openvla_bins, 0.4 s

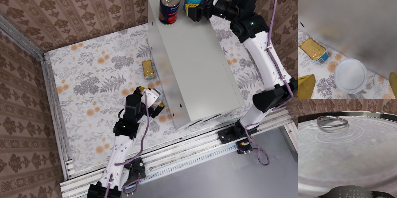R 172 -379 715, -78 -50 37, 60 -76 25, 85. L 17 -11 870, 51 -51 69, 77 63 -11, 92. Camera 1006, 0 -24 -97

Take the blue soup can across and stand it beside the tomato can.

124 132 153 137 126 128 120 130 126 123 133 130 129 255
